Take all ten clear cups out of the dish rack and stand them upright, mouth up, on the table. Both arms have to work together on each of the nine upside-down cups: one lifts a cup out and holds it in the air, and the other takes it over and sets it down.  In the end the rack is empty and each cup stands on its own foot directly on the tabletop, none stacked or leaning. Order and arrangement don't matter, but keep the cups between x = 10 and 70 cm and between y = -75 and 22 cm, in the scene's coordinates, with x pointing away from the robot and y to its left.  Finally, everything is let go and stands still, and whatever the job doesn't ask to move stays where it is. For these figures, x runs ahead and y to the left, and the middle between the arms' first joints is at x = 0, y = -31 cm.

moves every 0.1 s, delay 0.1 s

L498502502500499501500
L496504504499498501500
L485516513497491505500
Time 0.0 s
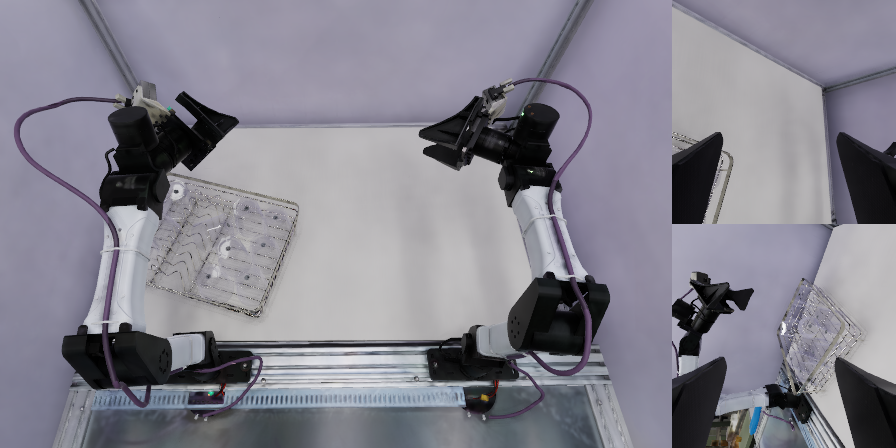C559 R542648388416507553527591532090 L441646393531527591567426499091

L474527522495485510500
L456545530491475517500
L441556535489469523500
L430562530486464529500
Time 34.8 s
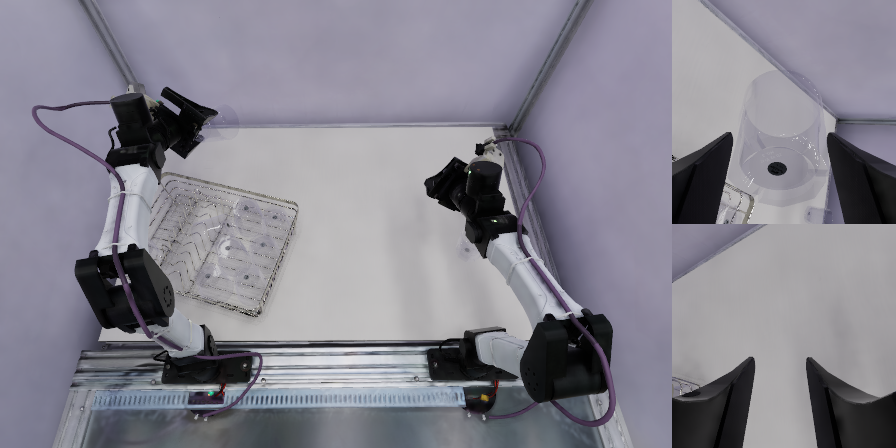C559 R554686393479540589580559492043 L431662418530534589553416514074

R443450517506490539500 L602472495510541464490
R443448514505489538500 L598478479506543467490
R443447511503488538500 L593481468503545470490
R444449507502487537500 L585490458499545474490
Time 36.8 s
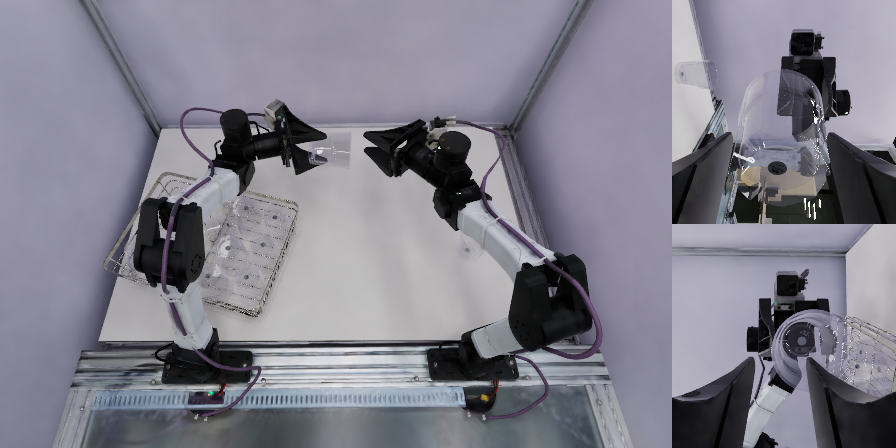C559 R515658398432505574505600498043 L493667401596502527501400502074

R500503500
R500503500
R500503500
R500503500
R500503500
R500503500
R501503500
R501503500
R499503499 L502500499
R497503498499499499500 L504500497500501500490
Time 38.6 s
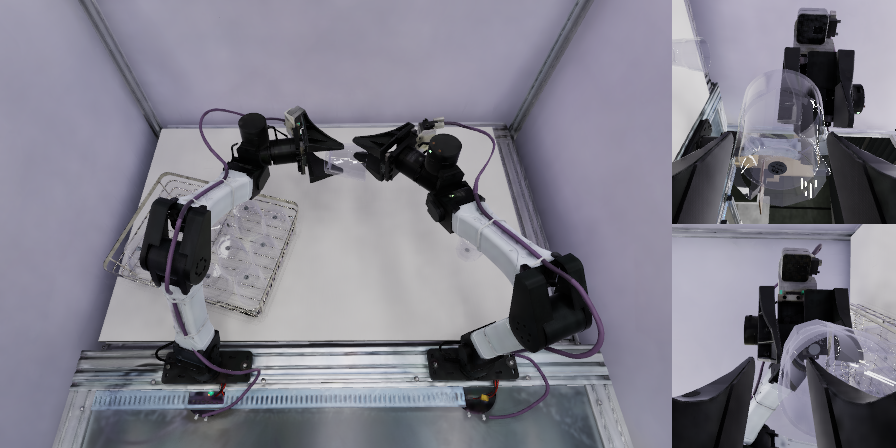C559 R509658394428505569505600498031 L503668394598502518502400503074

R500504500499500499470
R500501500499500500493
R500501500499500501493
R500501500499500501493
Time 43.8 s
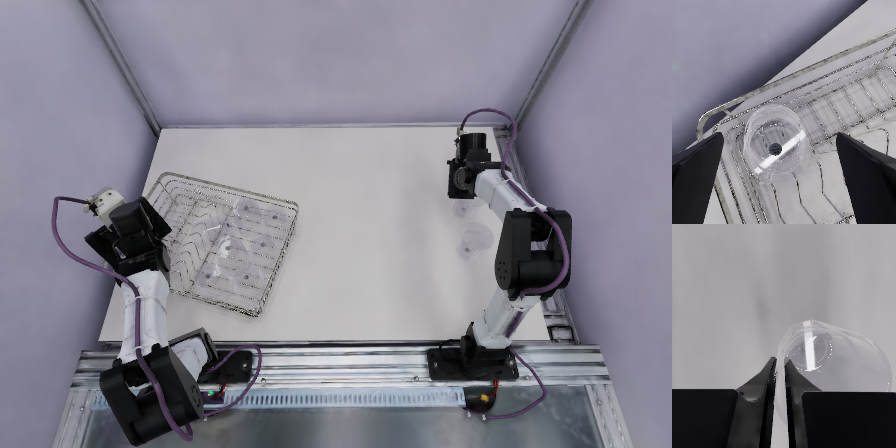C559 R580719404510582557599495490008 L378699361431545557565503576089

L501499501
L501499501
L501498501
L500498501
L500498501
L500498501
L500498501
L500498501
R499501501 L499501501500500499500
R499502500 L499504502
R499507500498500500494 L498517502495500497500
R499513499497500500494 L497531503490500495500
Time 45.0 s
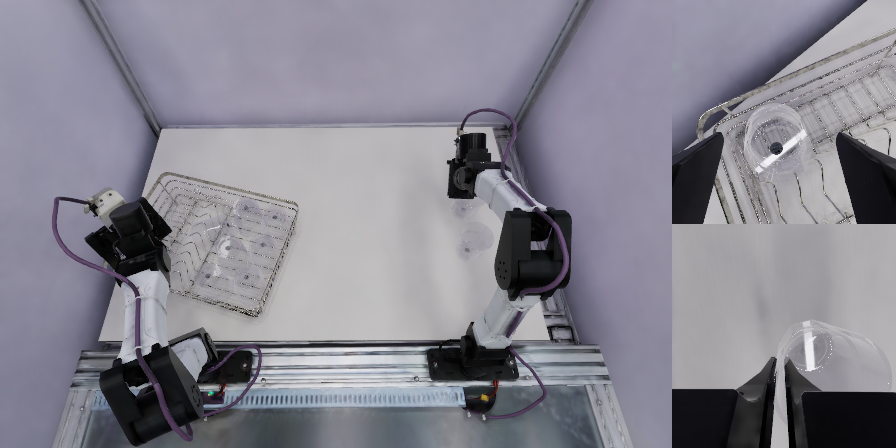C559 R579719405510582557599496490008 L378700361431545557565503576089

R500516498496500500494 L497542502486499493500
R499515497496500500494 L496545500485499493500
R500509498 L497533499489499494500
R499505498 L497520498494499496500
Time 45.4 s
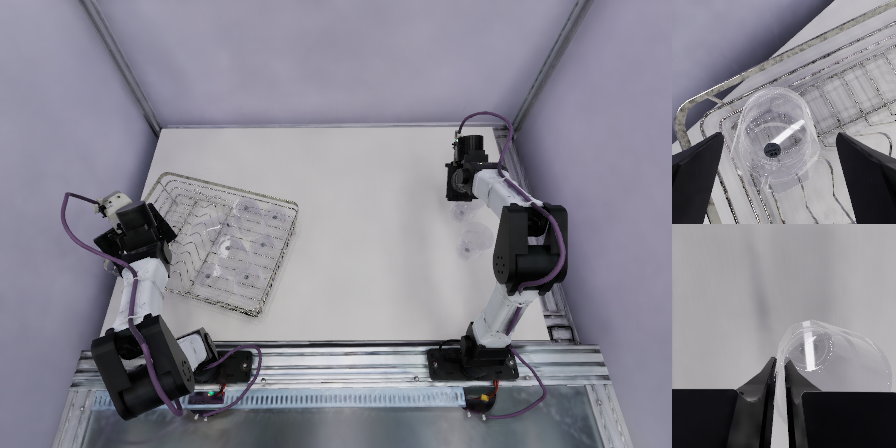C559 R579723404510584554599495490008 L377712361434557549565510575089

R500503499 L498509499498499498500
R500502499 L499504500
R500502498 L499503500
R500502498 L499503500
R499502498 L499503500
R499502498 L499503501
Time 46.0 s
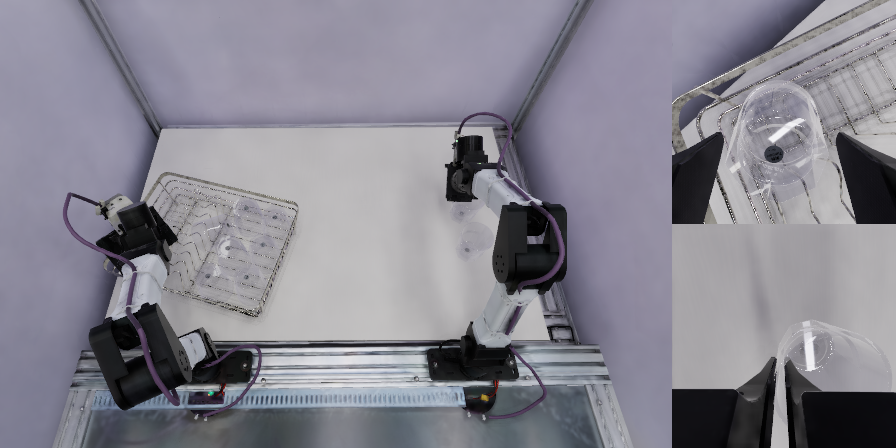C559 R579724405510584554599495490008 L377715360435560546564511576089

R500502498 L500502501
R500502498
R500502498
R500502498
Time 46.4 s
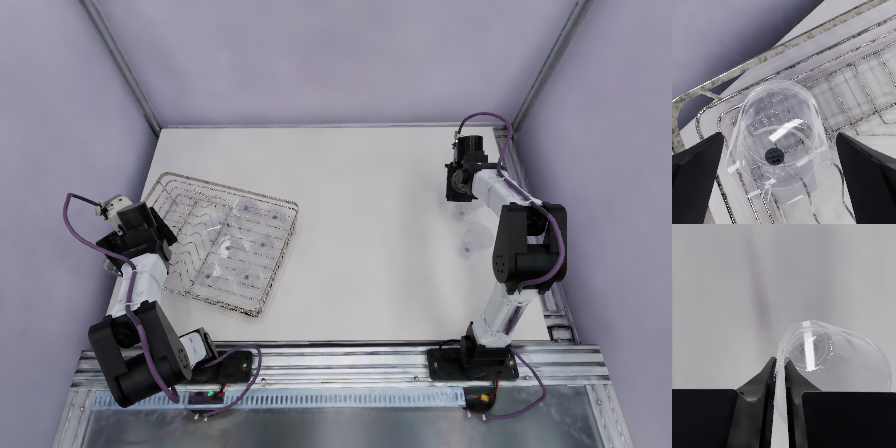C559 R579724405510584554599495490008 L377715360435561546565511576089

R500502498
R500502498
R500502498
R500501498499500500524 L500499500500500500460
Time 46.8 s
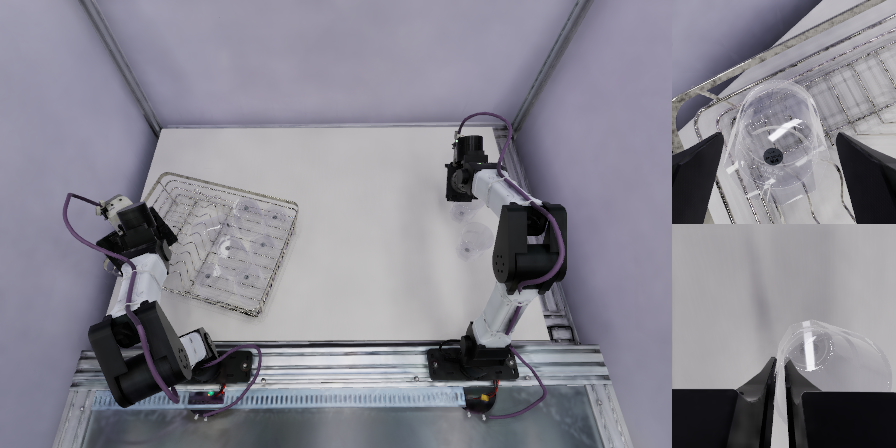C559 R579724405510584554599495490008 L377715360436561546565511575089

R500501498499500500524 L500500500500500500460
R500490500502500500521 L500500500500500500460
R500479501505500500500 L500500500500500500460
R500456501512500500500 L502497502501501500460
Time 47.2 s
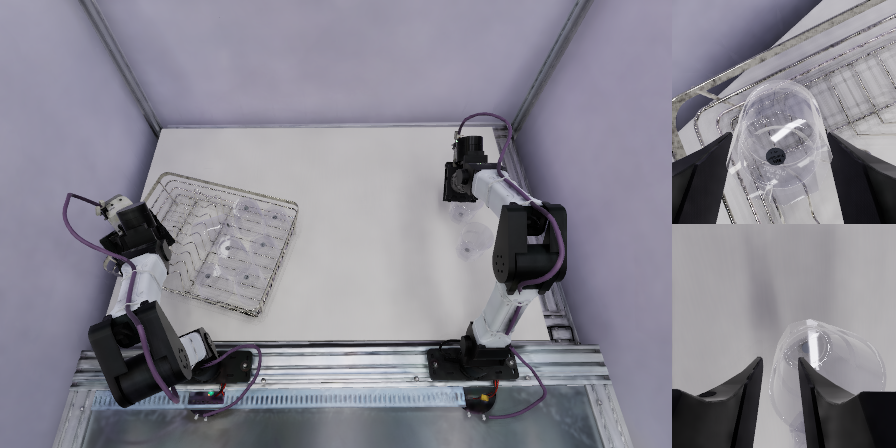C559 R579724404510584554599495490030 L377715360436561546565511575074

R500434502518500500500 L504494503502501501460
R499421500521500500500 L512479508507505503490
R499421499521500500500 L520464513512508505490
R496444499516500502500 L522441510520508508490
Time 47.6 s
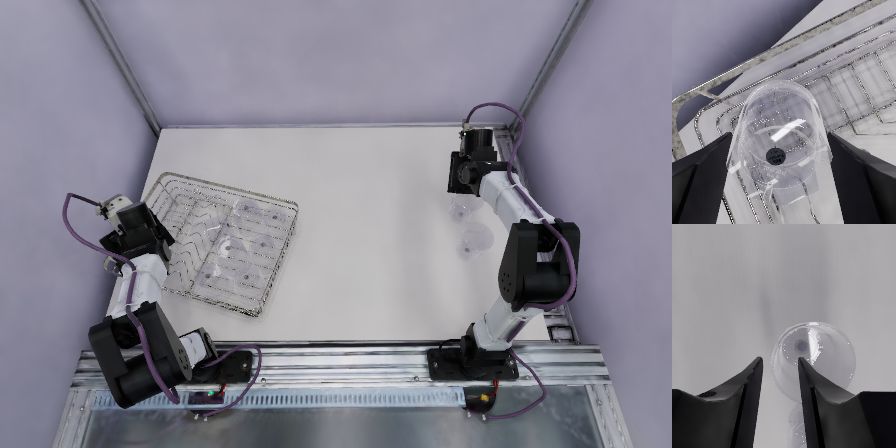C559 R579705405509573568599497489030 L378712361436558550566510574074

R493464500511501504500 L520426506526507510490
R483478505510502510500 L515420494529504511490
R474483509510502516500 L512420485529502511490
R463480512512502522514 L513431485527502508490
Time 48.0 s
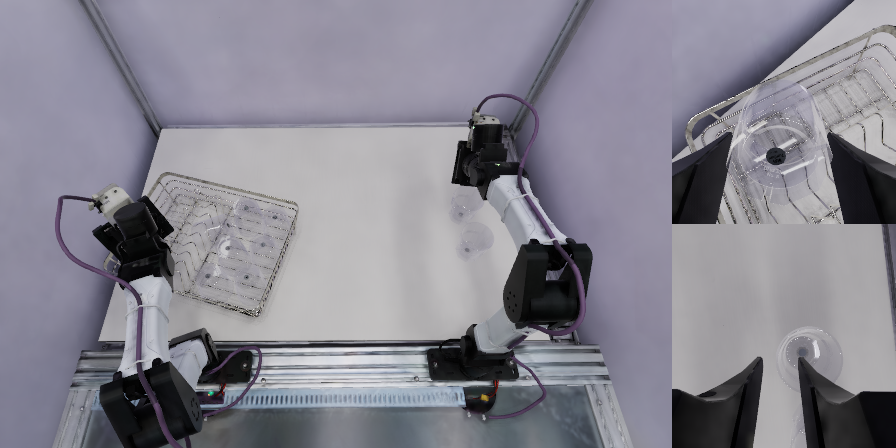C559 R578698405508567573599502487030 L382692362434537565570498572074

R458476513514502525514 L515441488525504505490
R455472512514502528510 L522455505525509496490
R453470511514502529500 L530461522526516490490
R453467510513501530500 L546462544527525481490
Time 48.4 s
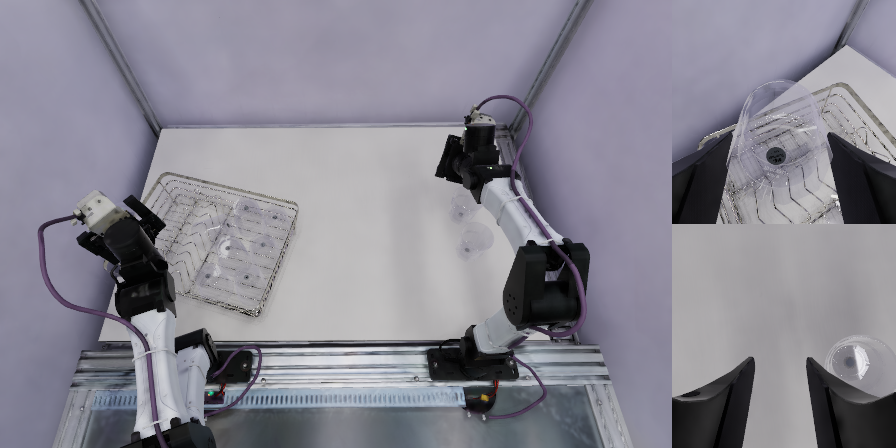C559 R566695409495560580595527486043 L387674358435515574572480567074

R453466508512501531500 L560456558530533476490
R454464506511500532500 L576452568528540470490
R455463503510499532500 L585444570528544467490
R455461500510497532500 L594437563525545464490
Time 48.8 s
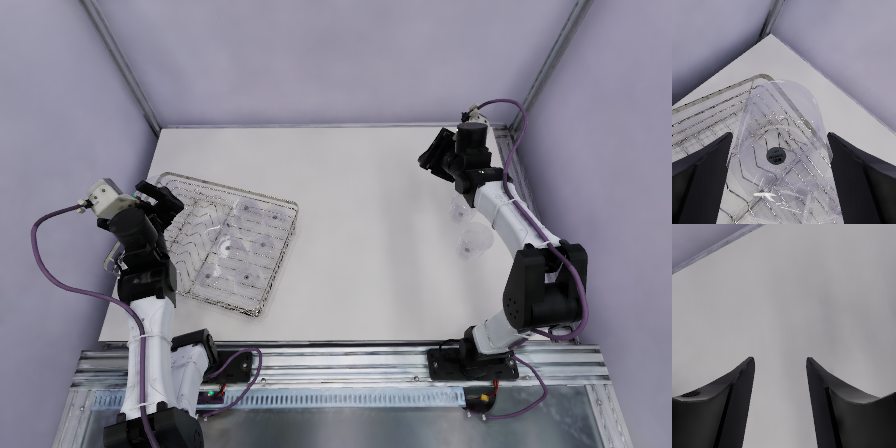C559 R553689411481550584584553487043 L403673376464515592578450538074

R455460498509496532500 L599435555523546462490
R455459496508495531500 L603439543518547462490
R455457494507495531500 L604440534515547461490
R457456491506494531500 L603445523510548462490
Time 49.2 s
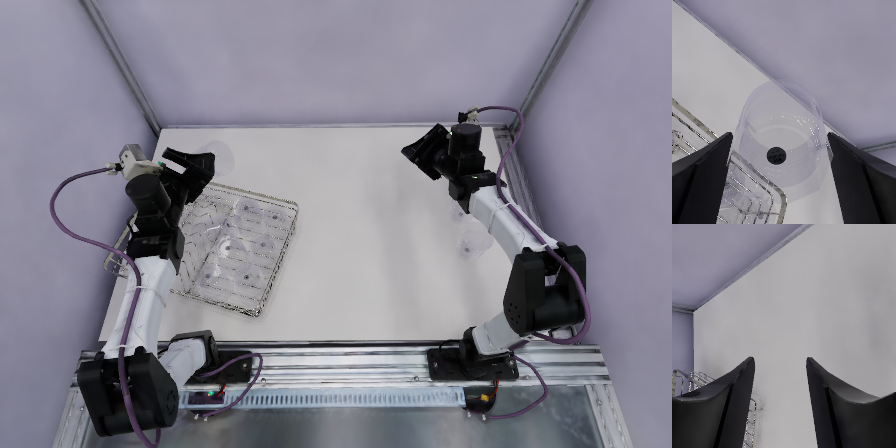C559 R541682411466539586566575492043 L430667394509512599561421504074

R458456488505493531500 L603450514505548463490
R461455485503492531500 L600455503500549465490
R462455483503491531500 L598459495497549466490
R463455480502490530500 L591469490494546471490
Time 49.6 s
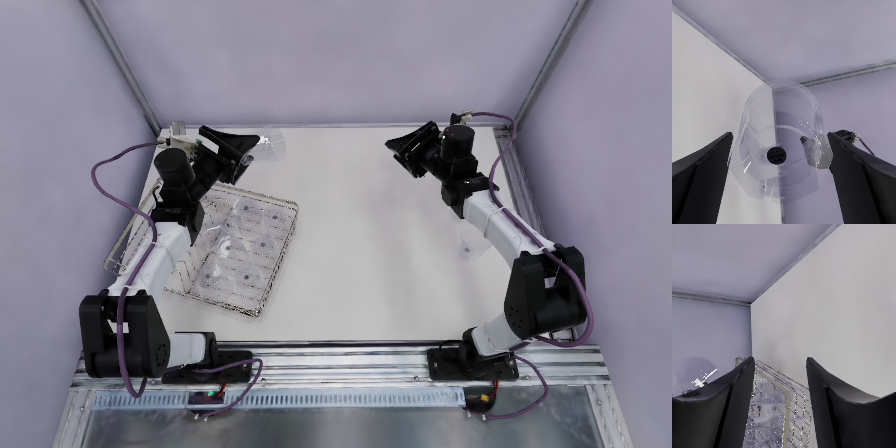C559 R531676409455529584546588494043 L455664400547508588532406492074

R464456478501489529500 L585479488492543475490
R467457477500488528500 L575491491492535483490
R470458476500488526500 L566499496493529488490
R477464479500490521500 L550498498497520493490
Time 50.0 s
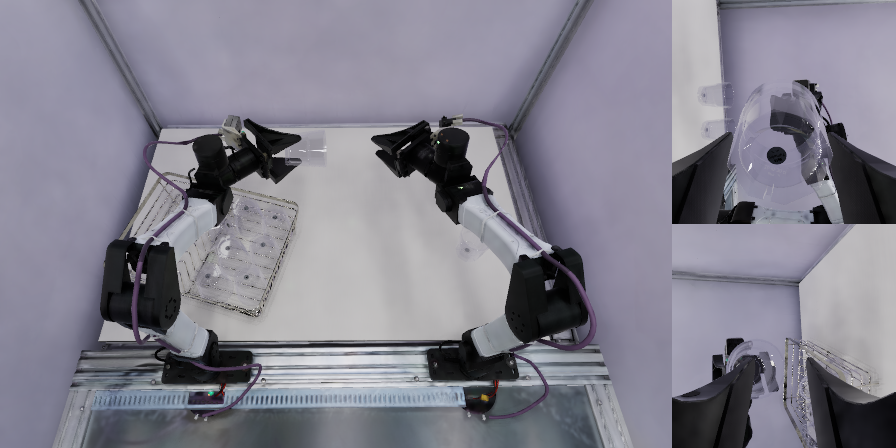C559 R521668404442518579523597495043 L480668400577506563507400501074

R483468481501491517500 L537495499500514495490
R489475486502494511500 L522487498503508497490
R494480489503496507500 L514479498506505497490
R496484491503497504500 L510476498508504497490
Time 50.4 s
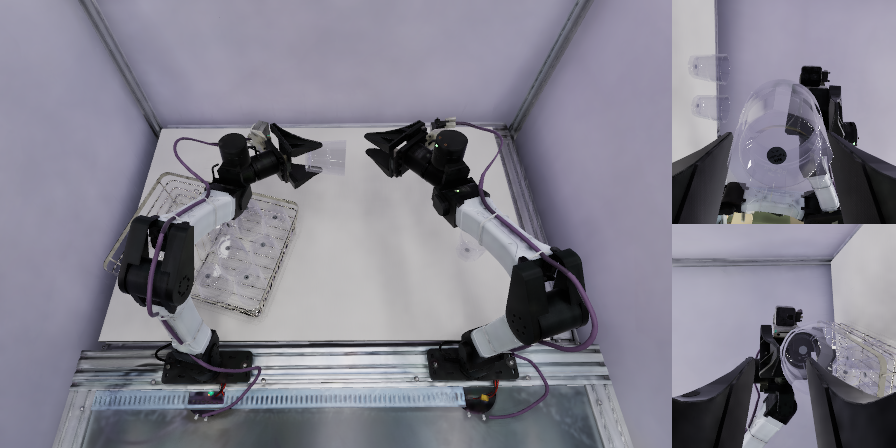C559 R516662401435510575508599493043 L490674401584508553504400509074

R497486492503498503500 L509476498508503497490
R498487492503498502500 L509478498507503498490
R498487493504498502500 L509479498507503498490
R498488493504498502500 L508479498507503498490
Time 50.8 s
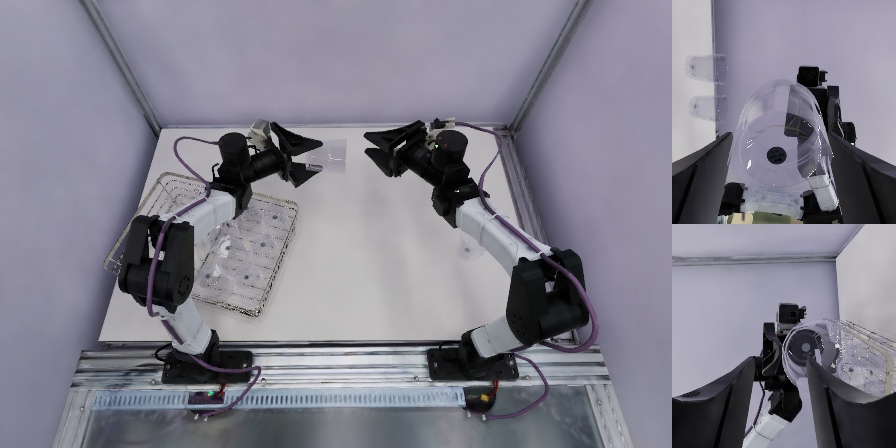C559 R516661400434509575506600494043 L490672401585506553503400508074

R498492496503499501500 L507482497506503498490
R499498498 L504488498504502499490
L501496499
R500503501
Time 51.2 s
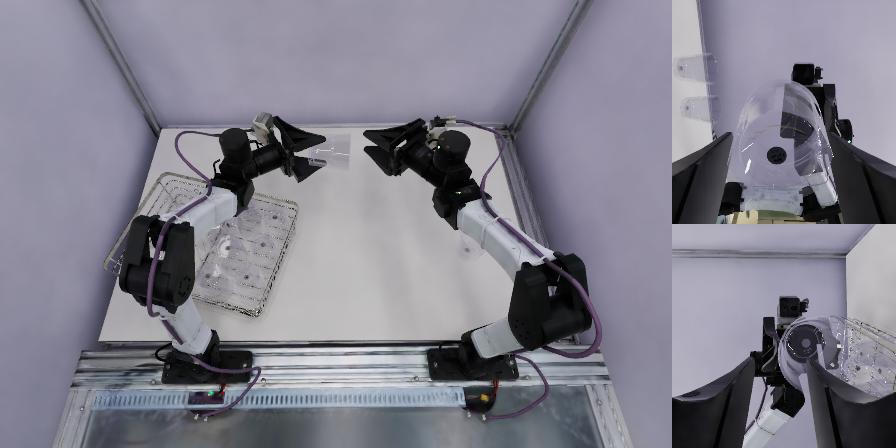C559 R515658399433505574505600497043 L492668400586502551501400502074

R501502501
R501502501
R500502501
R501502501
R500502501
R501502501
R500501501
R499502500 L502501499
R497501499499499500500 L504500497499501500490
R490502495499497500500 L513501491499504500490
R484503491499495500500 L521500486499506500490
R481503490499495499500 L525500483500507500490
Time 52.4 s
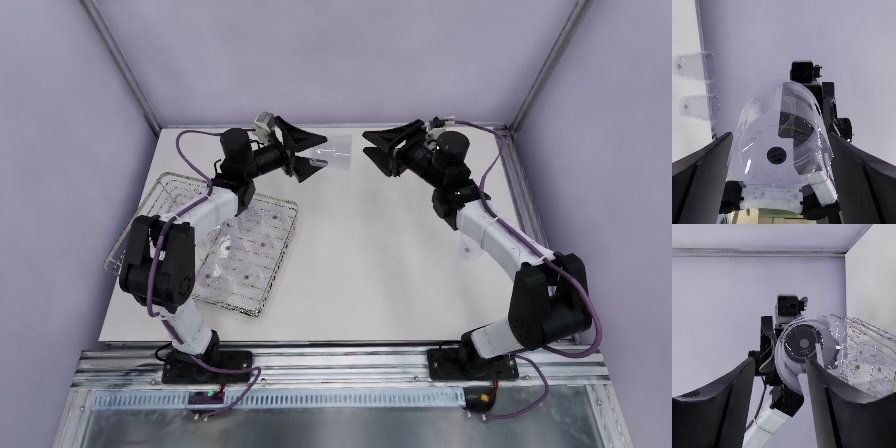C559 R513658397432506573505600497043 L494668398587502549501400502074

R483504491499495499500 L523501483500507500490
R489504495499497499500 L514501490500504500490
R494504499 L506500496
R497504501499499499460
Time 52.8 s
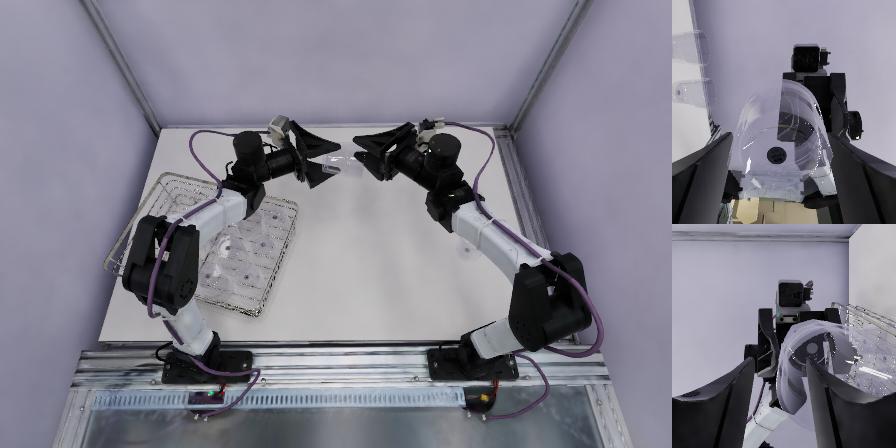C559 R509658395429506570505600497043 L500668394590502543502400502074

R498504501499500499460
R498504501499500499470
R498502501499499500494
R498503501499499500494
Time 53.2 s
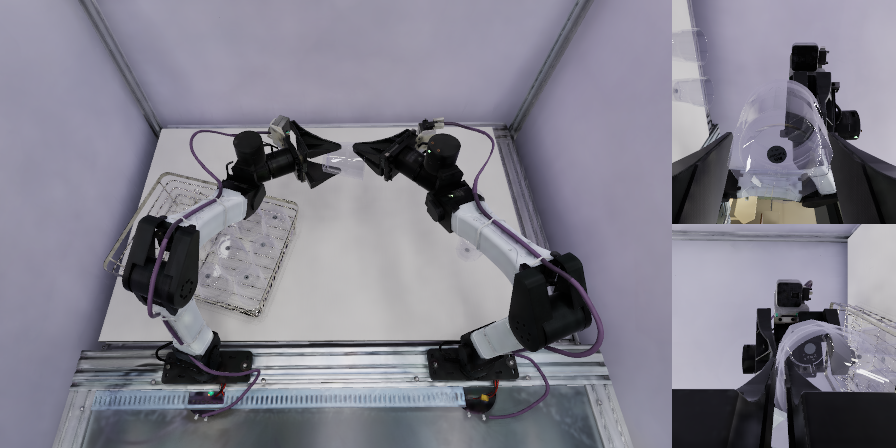C559 R509659395429506570506600497007 L500667394590502543501400503073

R498502501499499500494
R498502501
R498502501
R498502501
R498502501
R499501500 L500500499501500500518
R500500500 L500500499501500500518
R507499504499502500494 L492499505501498500517
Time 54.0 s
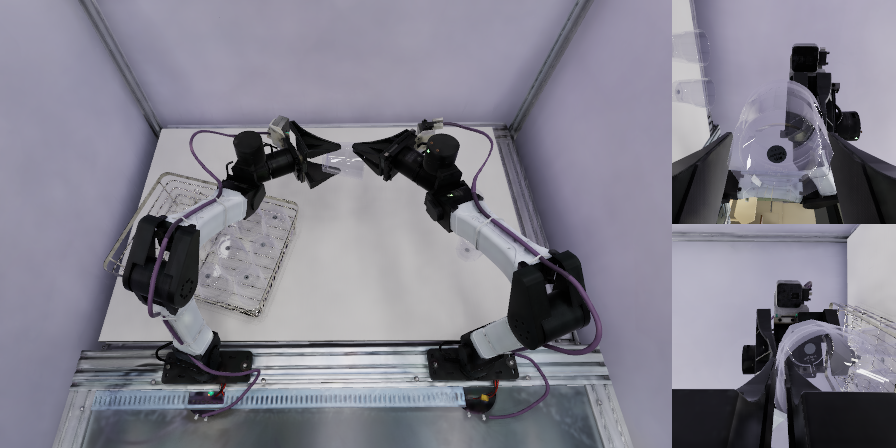C559 R509661395428507569506600495007 L500668394590502543501400502088

R515495509501505500494 L483500512500495500500
R526493514502508500494 L470500520499492500500
R535493518502510499494 L460500527499489500500
R534498510504511494494 L461502528498487501500
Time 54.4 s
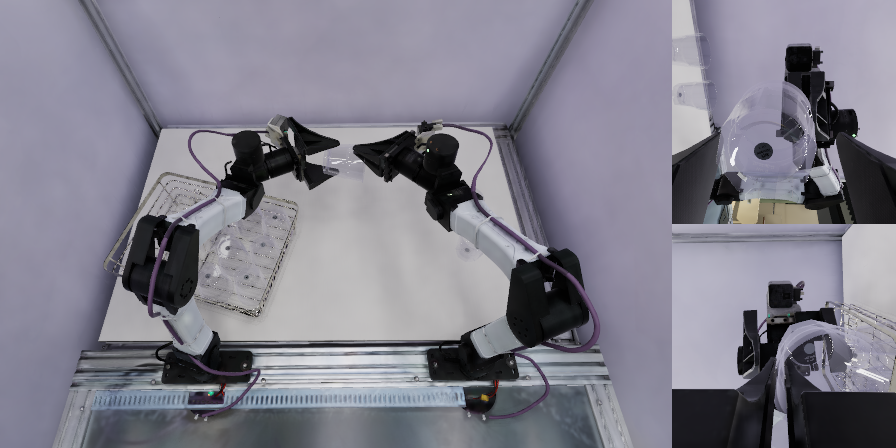C559 R511662397430509570506600494007 L498668396589502546502400502090

R526501497506509489494 L470503524497488502500
R516511474508506479494 L485509520493487507500
R515519456511505470494 L491516521489483512500
R518532443512503461494 L489528520484478521494
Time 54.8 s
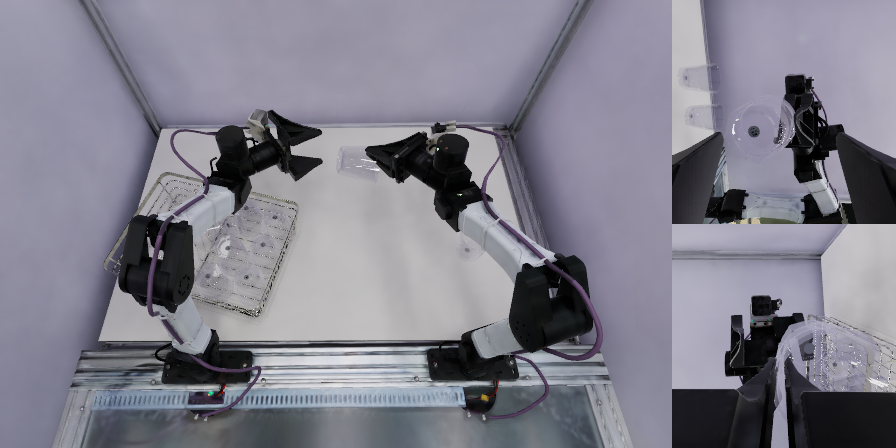C559 R517666394435517574520598495007 L489668405582506557505400503090

R524543439513502455494 L486538515481475528494
R535556441512501450494 L478545503479475535495
R543565442511499446494 L468550493478475541500
R551569443510496443494 L455553478477478547500
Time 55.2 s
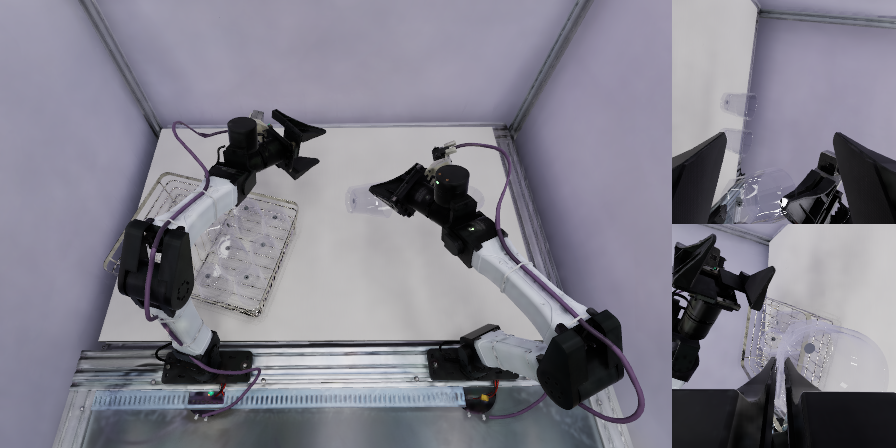C559 R520676375440531574552585507007 L488675409566530569524405518085

R557571443510494442494 L446554465476480551500
R563573446509490440494 L435549449475485555500
R567576449507488439494 L427543438474488558500
R563575460501487443494 L426536436475493555500
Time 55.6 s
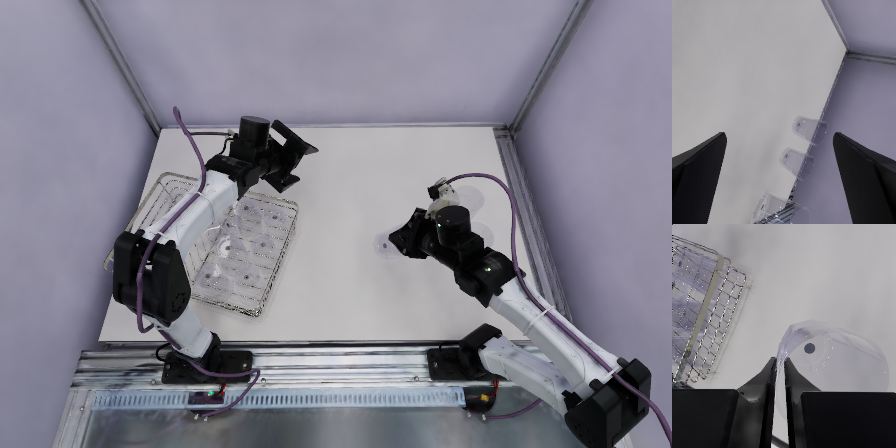C559 R532694356452551572584549522007 L478686402534564569557428539085

R558574468495488447494 L428532436475496552500
R546560480492492458494 L441536448476498542500
R535549488491495467494 L454539460477499533500
R524530494495498478494 L468539474480499523500
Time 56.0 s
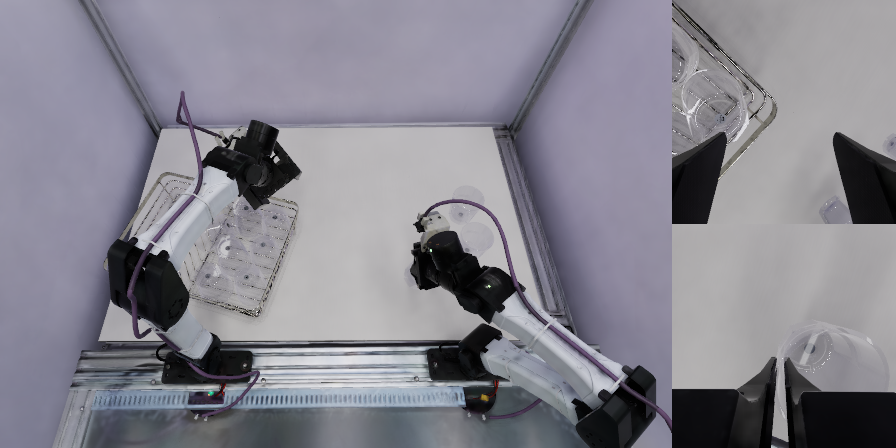C559 R545715345471574561594509534007 L463693388499584555580468550085

R518517499499500486494 L477541483482498517500
R515508501501502492494 L483532486486498512500
R514504502503503494494 L486521488490498508500
R513504502502503495494 L487511488493498506500
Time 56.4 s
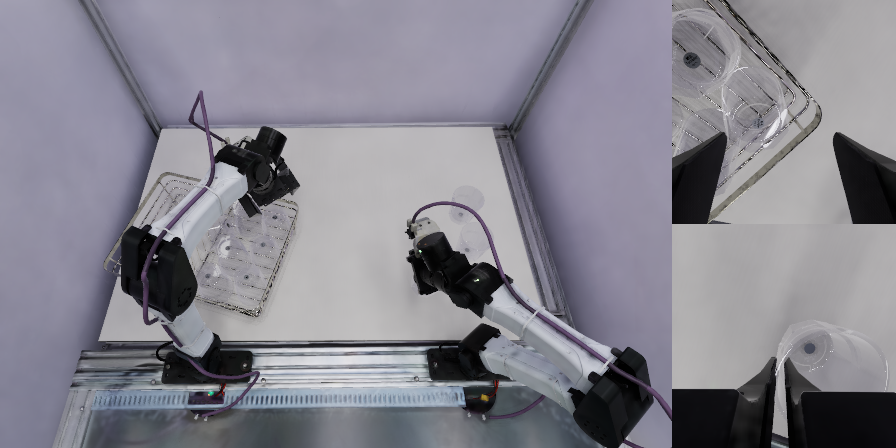C559 R546718344475578557593503537007 L460701386491589546583481552085

R512504501502502495494 L488509489494498506500
R511503501502502495494 L488509489494497506500
R509502501502502497494 L488509489494497506500
R506501501 L488509489494497505500
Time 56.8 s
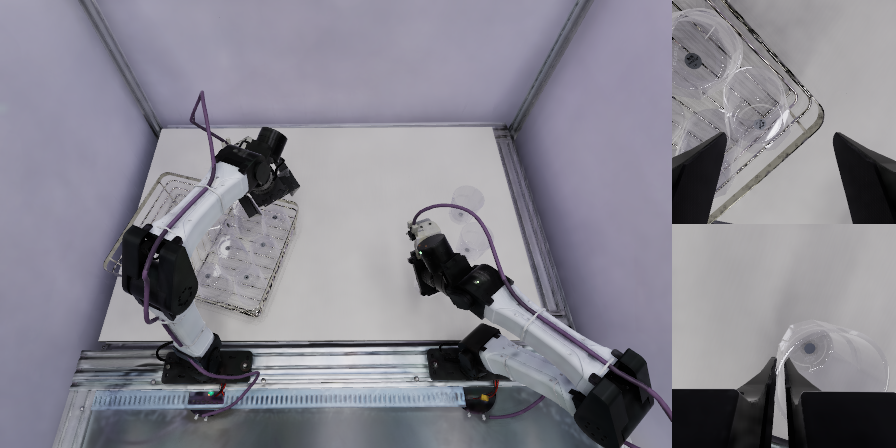C559 R548719344479578559593499536007 L460701386491589546584482552085

R503501501 L488508489494497505500
L490508490495498504500
L492507492496498503500
L495505495498498502500
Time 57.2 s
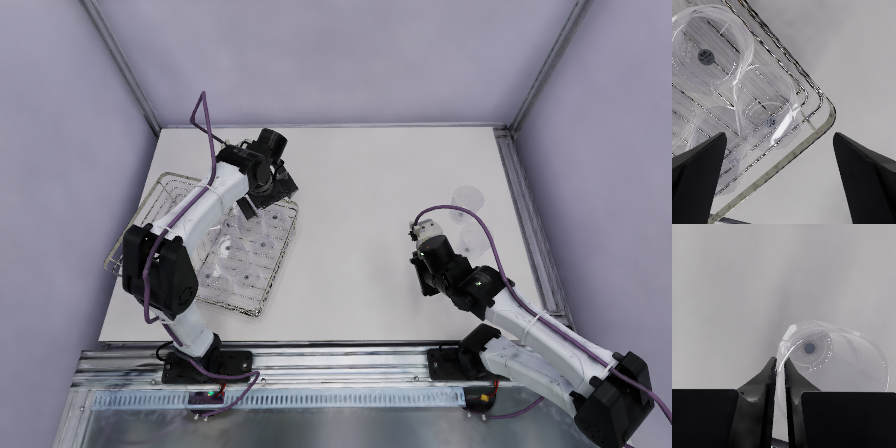C559 R549719344480578560594497535007 L458703384488590542584487553085

L496504497
L498504498
L499503498
L499503498
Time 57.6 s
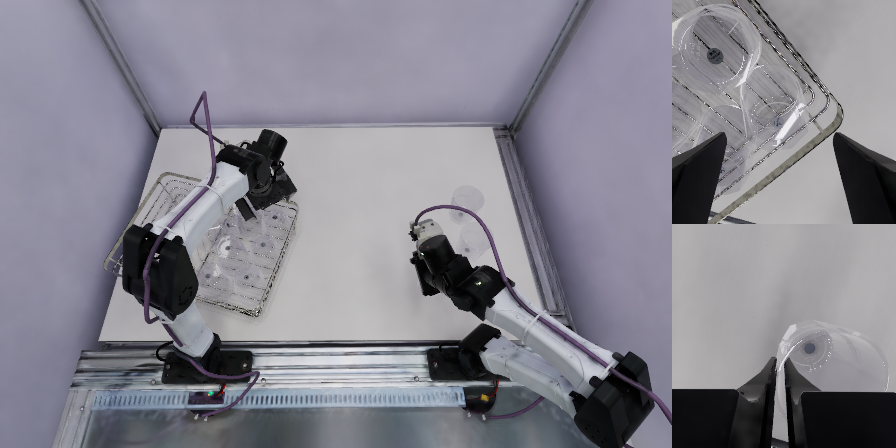C559 R549719344480578560594497535007 L457703384486590542584488554085

L499503499
L500502499
hold
hold
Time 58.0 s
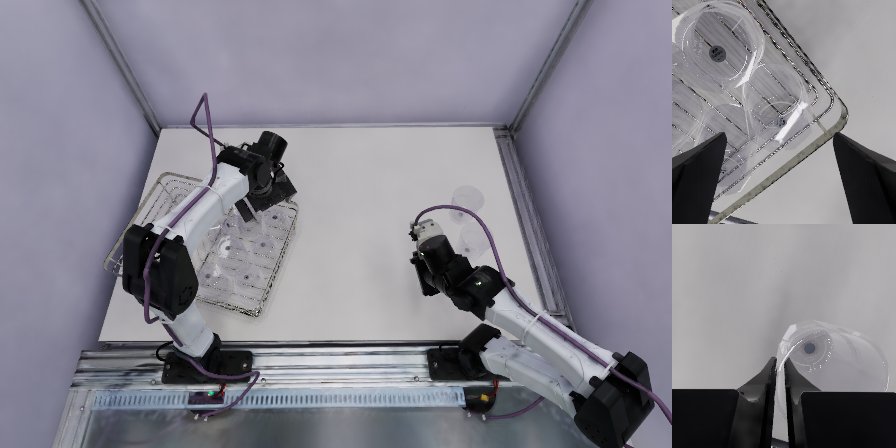C559 R549719344480578560594497535007 L457704383486590541583489554085

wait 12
R500501500499500499494 L500502500499500500500
R500503500 L500505500498500501500
R501508499496500497494 L501517500494501502500
R501512498494500495494 L503530500491501504500
R502515497493500494494 L503541499488501505500
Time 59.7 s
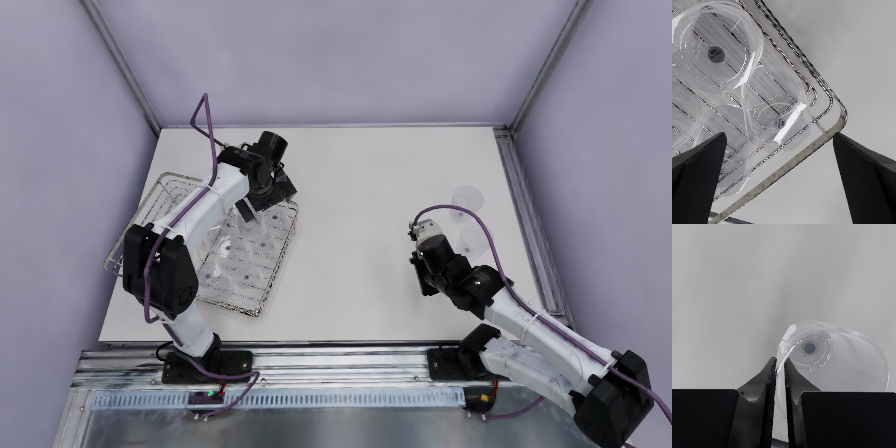C559 R549721344481579558594497535007 L457706384485591539583490555085

R502513497493500495494 L503546498486502506500
R501506498496500497494 L503534498489501504500
R501504497497500498494 L503523497493501503500
R501502497 L503511498496501501500
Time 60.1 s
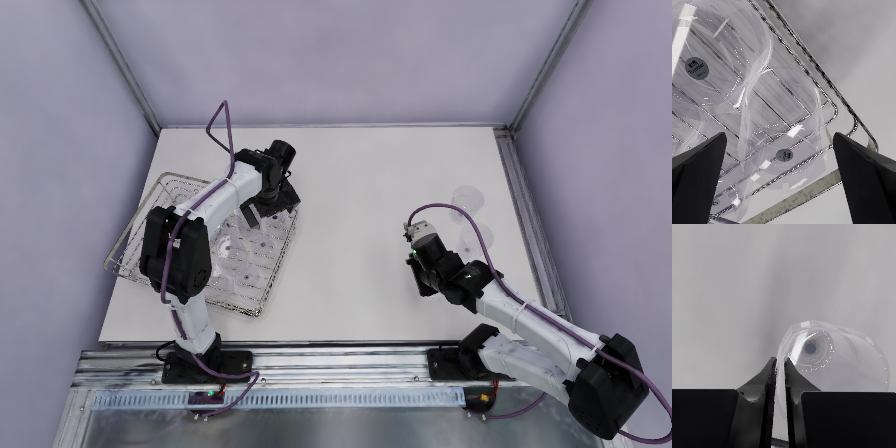C559 R549724344484582555594495535007 L457718383480594528583501555085

R501502497 L503505499
R501502497 L503504498
R501502497 L503504498
R501502497 L503504498
R501502497 L503504498
R501502497 L503504498
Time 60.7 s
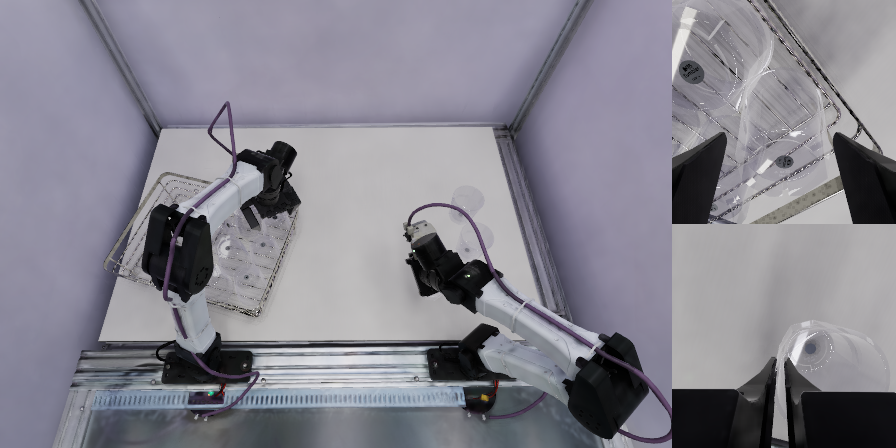C559 R549724344484582554594495535007 L457718383480594528583501555085

R501502497 L503503498
R502502497 L502501499
R502502497
R502502497
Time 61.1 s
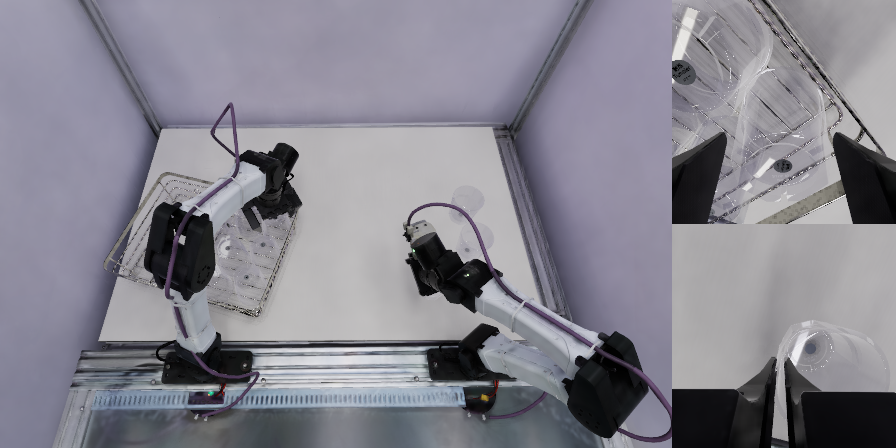C559 R549724344484583554594495535007 L458719383480594527584502555085

R502502497
R502502497
R502502497
R501502497
R501502497 L500498501
R501502497 L500498501
R502502497 L500499502
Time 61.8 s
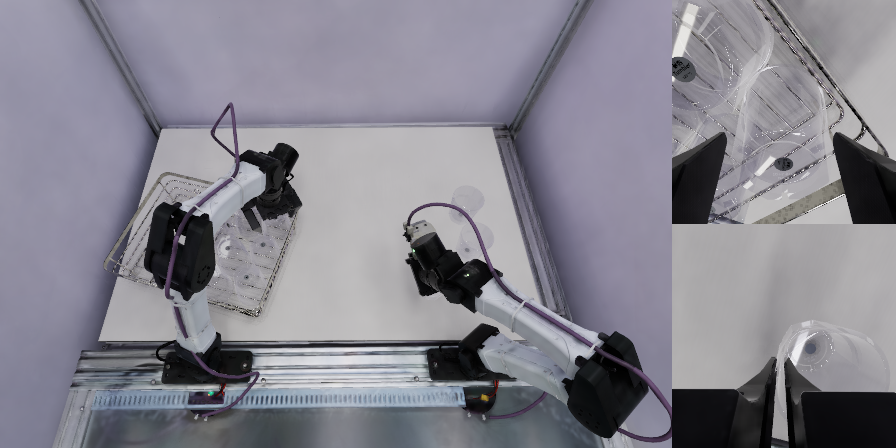C559 R549724344485583554594495535007 L458719383480594527584502554085

R502502497 L500499501
R502502497
R502502497
R501501498
R501501498499500500524 L500500501500500500460
R501500498500500500524 L500500501500500500460
R499489501505500504521 L500500500500500500460
R493474511514500510500 L499500500500500501460
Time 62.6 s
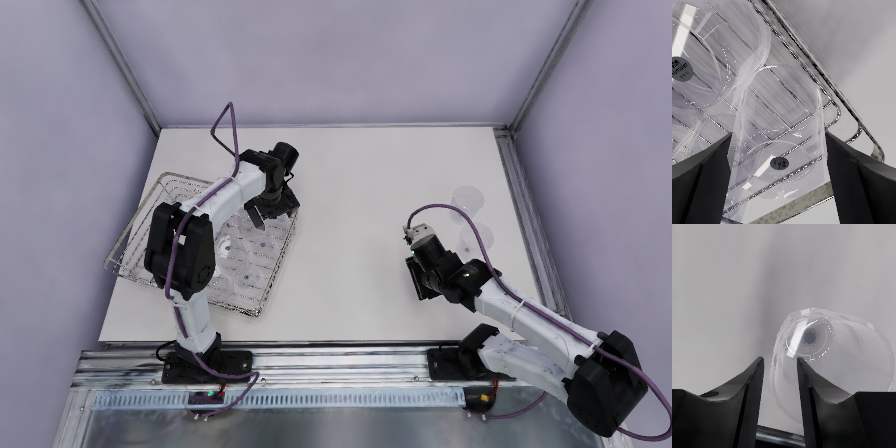C559 R551725341487586550593494535029 L458719383481594527584502554068

R491450515525500518500 L499497500501500500460
R490432516533500524500 L499494501502500500460
R493426511535500526500 L497479502506499498490
R497428507534501525500 L496463503511499496490
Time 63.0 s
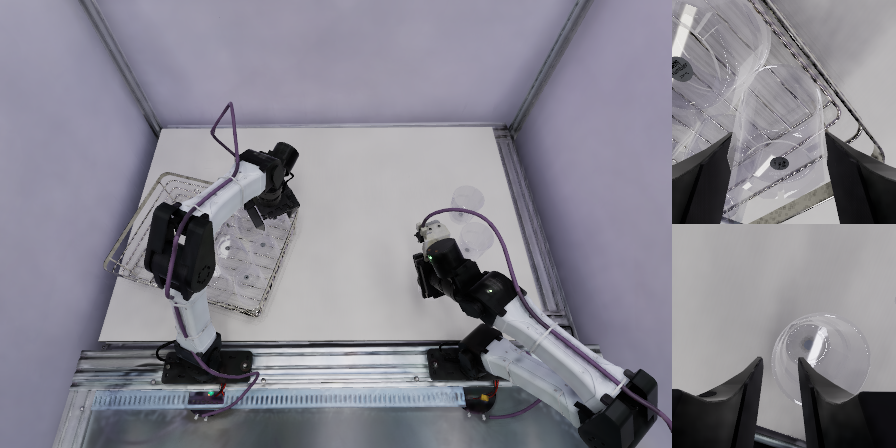C559 R550710343471566569594504535030 L458719383481594527584502554068

R495443508524502521500 L494438501518499493490
R491456510516503518500 L494415499525499490490
R481459520508505521500 L493403493529499488490
R473451529506507527500 L492403489530499488490
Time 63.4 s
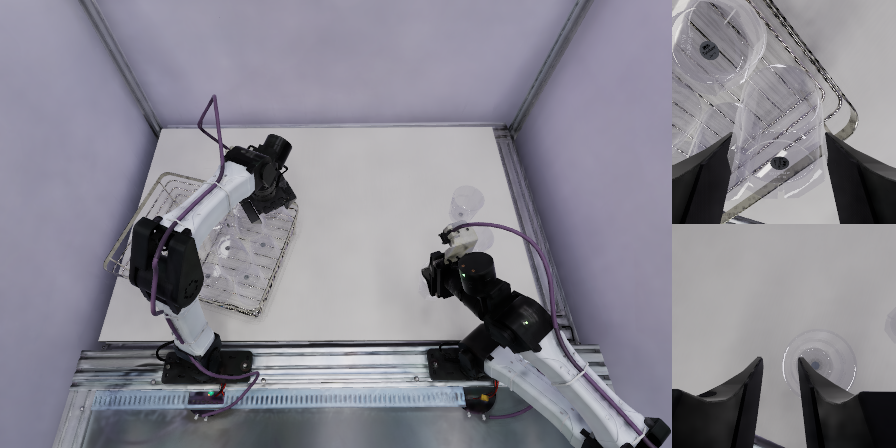C559 R549701342464552577593514534030 L458700382488589543583485553069

R464438541505509534514 L498416491527500485490
R459427548506509540514 L506428495525501482490
R456420553507509543511 L533434513524505470490
R457418555508508545500 L558433531526510458490
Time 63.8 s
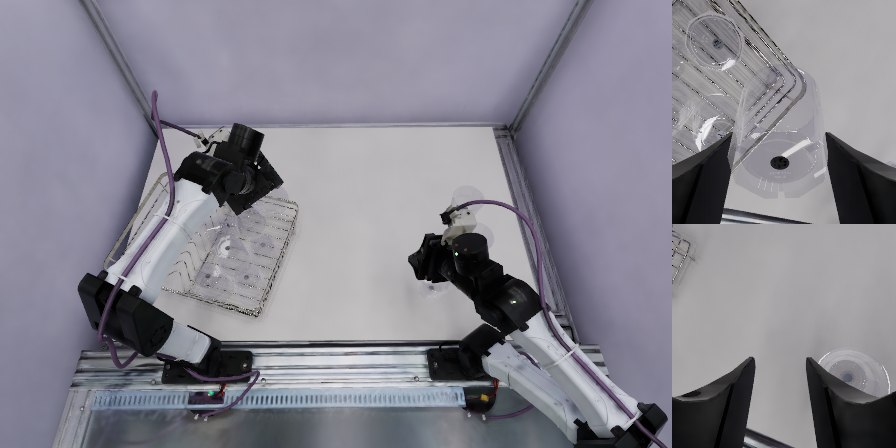C559 R542694351461551576590538520043 L458678378501578563580462546069

R459417557508508545500 L581427545527517445490
R461418559508507545500 L593419553527523437490
R465418560508506544500 L588423547524531436490
R469418560509505543500 L581431538522537439490
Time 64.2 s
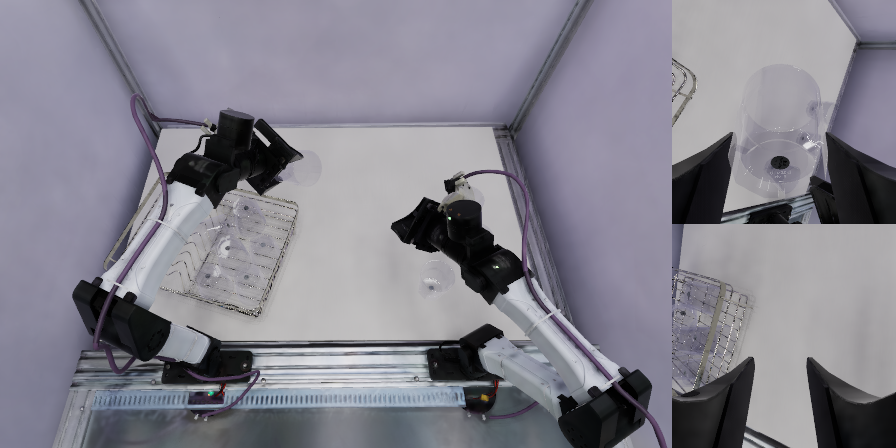C559 R533686363455545577576564507044 L476664389537558572561426528068

R474419560509504542500 L562442517520544446490
R478420560510503541500 L547446498521549452490
R482421560510502541500 L528462484519548462490
R485424559510502540500 L512478477518546470490
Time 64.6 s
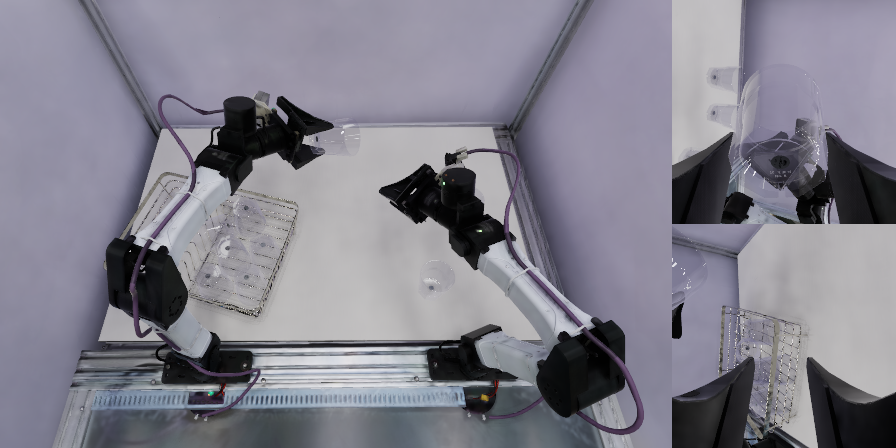C559 R526677382448535578548587493044 L496655400583518553518402505068

R485429553510499537500 L499505482511535481490
R483432547510497535500 L490526492505526488490
R479435533511494530500 L487533499500515494490
R476439521513493525500 L487532503498508497490
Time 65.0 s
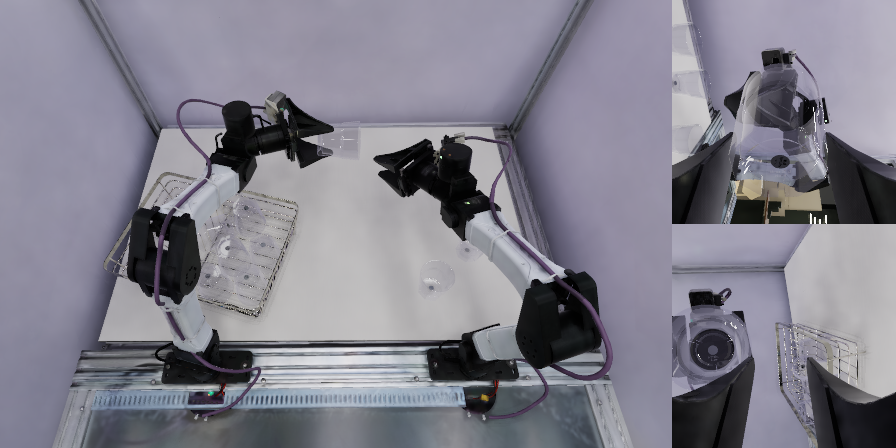C559 R522673396442527577524596484044 L496661400595504532504400501068

R478443508515493518500 L490518499500505498490
R481446501516494513500 L493505495503503498490
R486449499517495509500 L495498494504503498490
R491453501517497507500 L496498494504502498490
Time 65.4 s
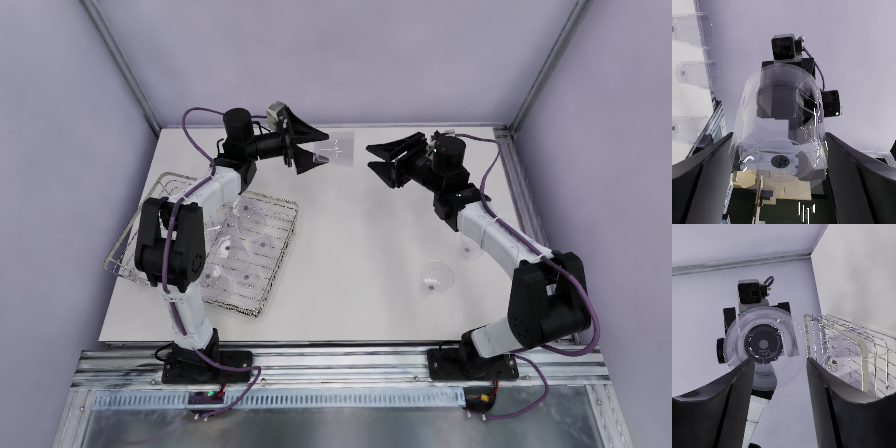C559 R517670398435520573510598482044 L494668402596504528503400505068

R495455503517498505500 L496498494504502498490
R497457504517499505500 L496498495504502498490
R497459504517499504500 L496499495503502499490
R497460504516499504500 L496499496503501499490
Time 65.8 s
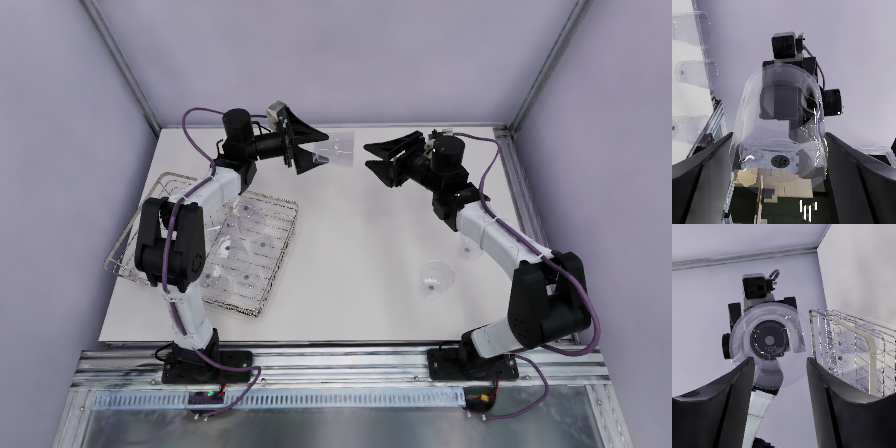C559 R516668398434519573509598483044 L494668401596503527502400504068

R498462503515500504500 L497498497
R498470502513500503500 L498497498
R499480501510500502500 L499495498
R500488500507500501500 L500495499
